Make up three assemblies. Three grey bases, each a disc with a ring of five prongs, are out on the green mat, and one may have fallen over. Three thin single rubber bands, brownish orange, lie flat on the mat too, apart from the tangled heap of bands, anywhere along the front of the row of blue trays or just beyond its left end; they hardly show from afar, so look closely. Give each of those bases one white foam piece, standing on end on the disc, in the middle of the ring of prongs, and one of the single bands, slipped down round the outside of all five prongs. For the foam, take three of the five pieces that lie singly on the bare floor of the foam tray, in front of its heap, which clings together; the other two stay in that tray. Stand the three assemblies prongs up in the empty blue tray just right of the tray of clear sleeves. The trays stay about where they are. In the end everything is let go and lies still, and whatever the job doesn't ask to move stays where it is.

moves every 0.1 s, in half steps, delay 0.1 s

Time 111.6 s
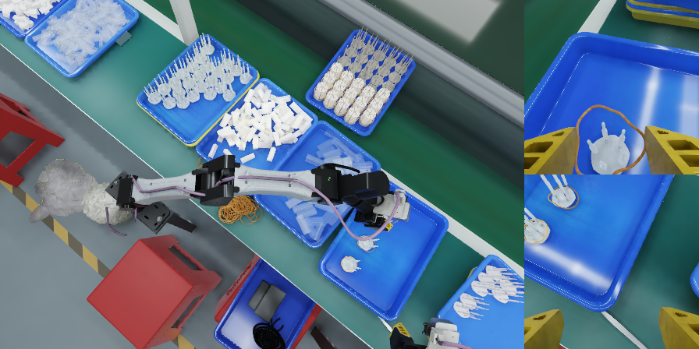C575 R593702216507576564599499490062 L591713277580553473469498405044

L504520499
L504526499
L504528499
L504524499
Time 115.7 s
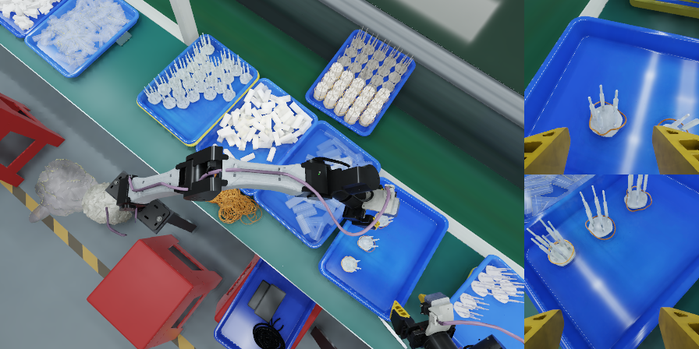C575 R592707231475564573596506528062 L581710280576560474470496405055

R491494544527464502500 L404486532502498529500
R494490545527466502500 L403480531503500528500
R493486548528464501500 L403476531502500526500
R491486547527464502500 L401480532502500526500
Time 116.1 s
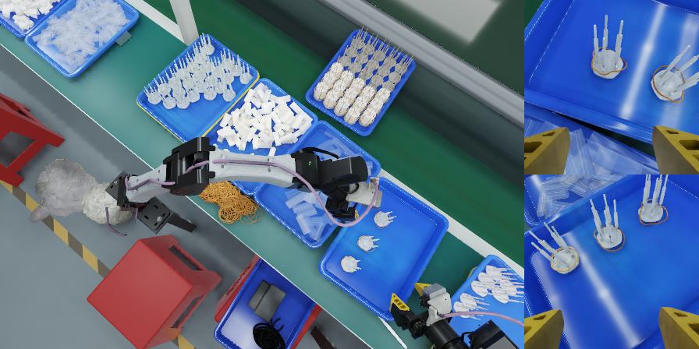C575 R592710237463557573591506541062 L568713285565572476473492404055

R489488546527464502500 L400486530501498527500
R490490543526464505500 L400492530502500529500
R489492541526464505500 L397494530502500529500
R487492540525466506500 L398494527502500529500
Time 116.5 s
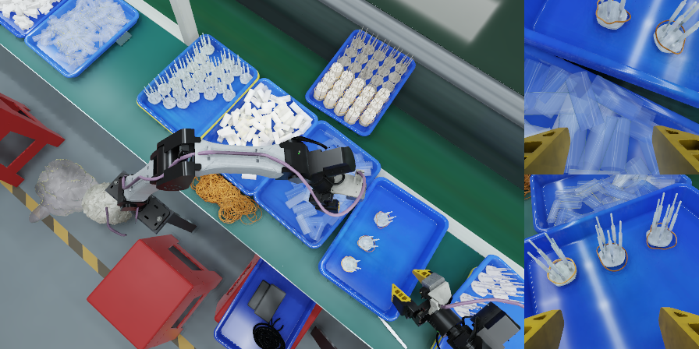C575 R592710243451550571583502556062 L555714290554581477476489404055

R485490524518474507500 L393494528503500530500
R484488509513484508500 L395494530503500530500
R484488499507490510500 L396496528503500530500
R486490498503494510500 L391500532504498532500
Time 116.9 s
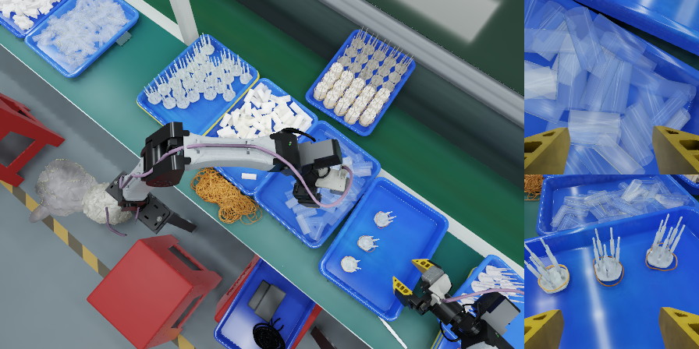C575 R592710247444545569576496565062 L543716294541588478479485403055

R488492497500496510500 L389502532504498532500
R489494498500498510500 L390502531504498532500
R489496498499498508500 L390502531504500532500
R492498499499498506500 L389502532504500532500
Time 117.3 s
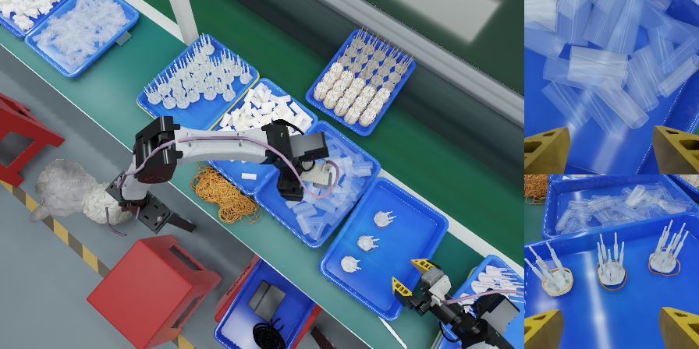C575 R591709247442543569575496566062 L530718299528594479483483403055

R494500499 L389504529504500532500
L386506529503500533500
L391506528503500533500
L394506525504500532500
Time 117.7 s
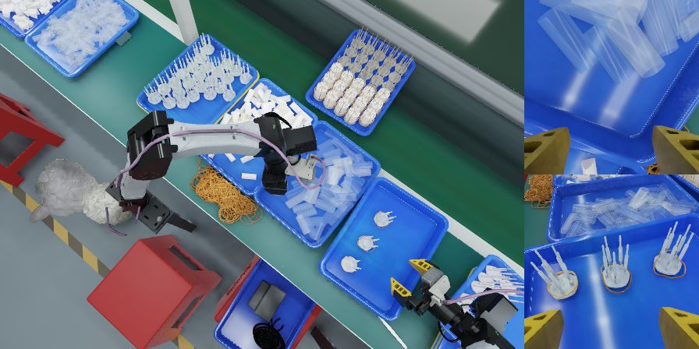C575 R590709247440542568575498566062 L517722303514597480487482403055

L416500518504500525500
L422498514503502520500
L431494512502502519500
L431494512500500517500
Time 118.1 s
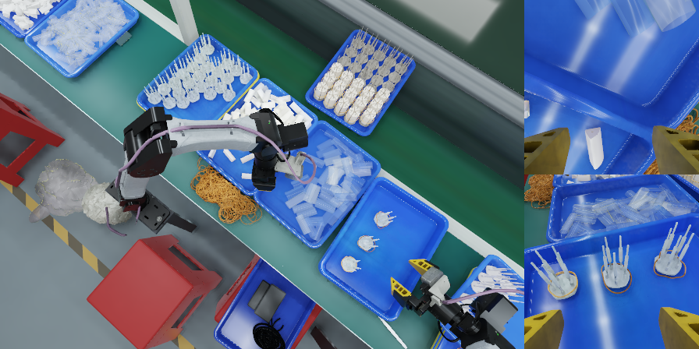C575 R590709247440542568575498566062 L508725306504598481490481402055

L437492510502500516500
L442492506501500514500
L448490504502502513500
L451488505501502512500
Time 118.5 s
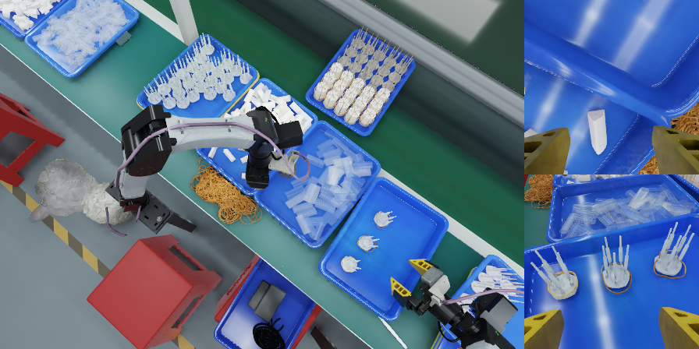C575 R590709247440542568575498566062 L503726308498598481491481402055

L449488506501502512500
L449488506501500512500
L451488505501500512500
L458486501500500510500
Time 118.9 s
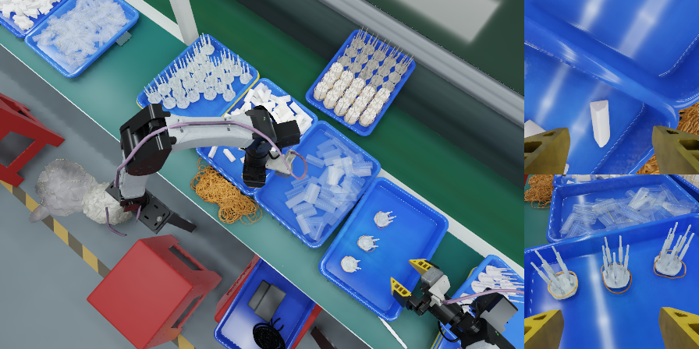C575 R590709247440542568575498566062 L500727309495598482492481402055

L463484501499502508500
L466484498500502507500
L466484498500502507500
L468484497500500507500
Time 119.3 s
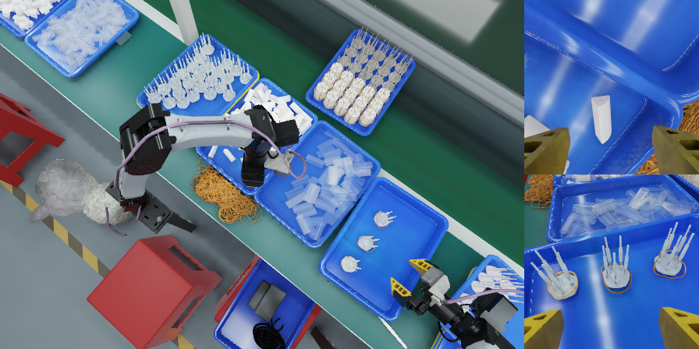C575 R590709247440542568575498566062 L499727310494598482492481402055

L468484497500500507500
L473486498
L482490499
L490498500
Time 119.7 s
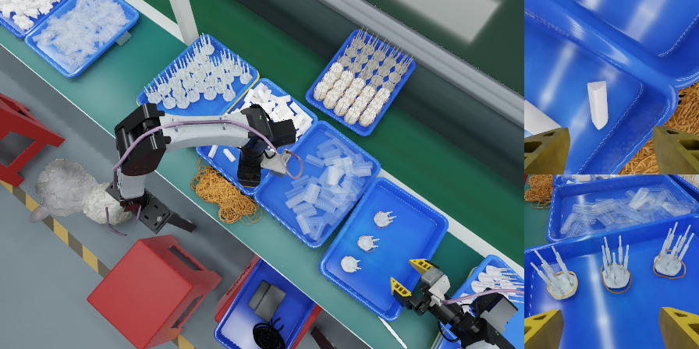C575 R590709247440542568575498566062 L496725309493598482492482402055

L494502499
hold
hold
hold
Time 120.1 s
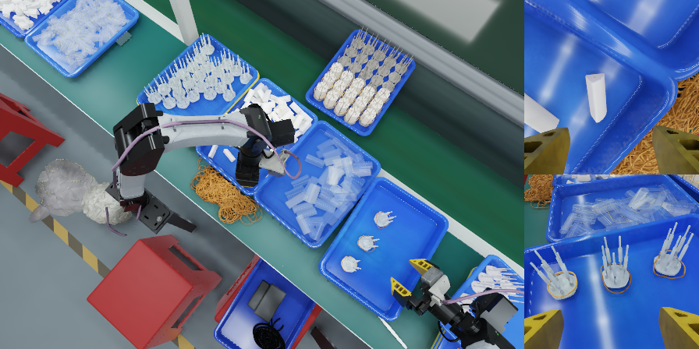C575 R590709247440542568575498566062 L495725309491598482493482402055

hold
L511520504496500508476
L518536507494502515476
L524546509493502520486
L518552507493500518500
